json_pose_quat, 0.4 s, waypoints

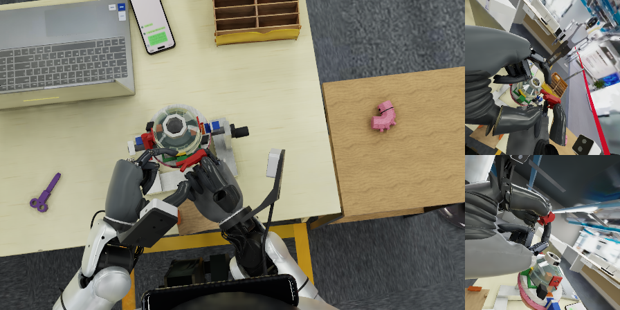R 325 -14 341, 44 48 76, 65 41 -64, 11, tips 64 100 105, 64 117 141, 46 91 76, 21 106 83, 1 113 79. L 306 29 353, 33 -88 -33, -93 -26 -25, 43, tips 60 -101 109, 58 -145 126, 32 -104 59, 13 -114 66, -8 -116 61. Camera 140 -43 1233, 20 -2 -98, -12 -99 0
{"right": {"position": [0.325, -0.014, 0.341], "rotation": [0.834, -0.335, 0.094, -0.428], "gripper": 0.011, "thumb": [0.064, 0.100, 0.105], "index": [0.064, 0.117, 0.141], "middle": [0.046, 0.091, 0.076], "ring": [0.021, 0.106, 0.083], "little": [0.001, 0.113, 0.079]}, "left": {"position": [0.306, 0.029, 0.353], "rotation": [0.263, 0.602, -0.548, 0.518], "gripper": 0.043, "thumb": [0.060, -0.101, 0.109], "index": [0.058, -0.145, 0.126], "middle": [0.032, -0.104, 0.059], "ring": [0.013, -0.114, 0.066], "little": [-0.008, -0.116, 0.061]}}

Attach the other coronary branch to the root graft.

{"right": {"rotation": [0.834, -0.336, 0.093, -0.428], "gripper": 0.000, "thumb": [0.064, 0.100, 0.106]}, "left": {"position": [0.314, 0.009, 0.348], "rotation": [0.258, 0.602, -0.548, 0.521], "gripper": 0.030, "thumb": [0.059, -0.107, 0.102], "index": [0.057, -0.139, 0.125]}}
